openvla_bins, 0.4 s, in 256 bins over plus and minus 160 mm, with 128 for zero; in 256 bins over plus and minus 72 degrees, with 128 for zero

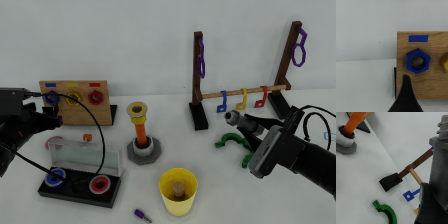R 159 25 567, -57 -45 69, 48 -86 -16, 22. L -302 -10 685, 6 -41 91, 100 2 -6, 50. Camera 579, -4 -70 -71

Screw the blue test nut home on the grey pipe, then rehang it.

128 128 128 128 128 128 0 128 128 128 128 128 128 132
